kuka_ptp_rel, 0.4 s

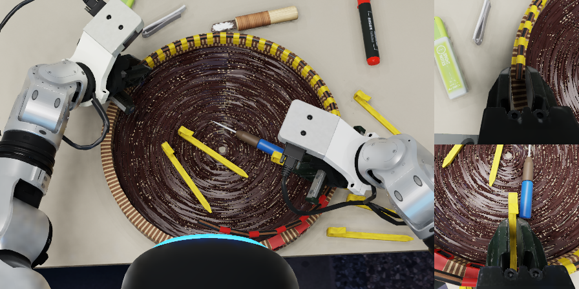R joints -34 -52 29 -16 25 50 45, 285 -95 48, 25 60 -76, 93 -38 1, 7. L joints -62 37 -38 44 -34 34 -37, 426 113 47, 55 -50 -67, -67 -74 1, 14. Camera -2 0 864, 36 1 -93, 1 -100 -1

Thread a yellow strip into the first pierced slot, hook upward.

R: PTP_REL {A1 2.02, A2 -1.88, A3 -1.17, A4 -0.21, A5 0.19, A6 -2.01, A7 0.91}
R: GRIP(0.0)
L: GRIP(0.0)
